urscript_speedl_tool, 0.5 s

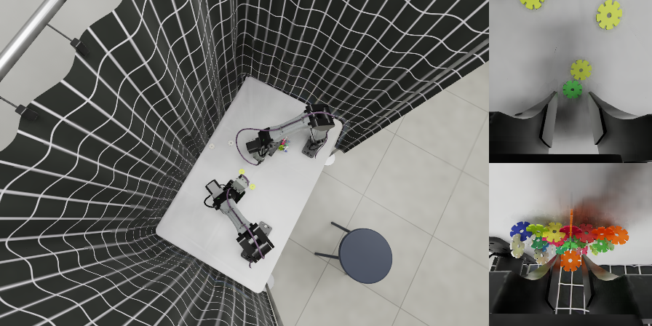R 174 1329 407, 20 96 20, -78 3 63, 30. L -49 1351 120, 33 87 37, 75 -1 -66, 44. Camera 1385, 1 98 21, 100 -1 0

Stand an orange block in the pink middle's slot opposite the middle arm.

speedl(in_tool([0.002, 0.001, 0.008, 0.00, 0.00, 0.00]), a=5) # right
rq_move(255) # right
speedl(in_tool([0.000, 0.000, 0.000, 0.00, 0.00, 0.00]), a=5) # left
rq_move(126) # left
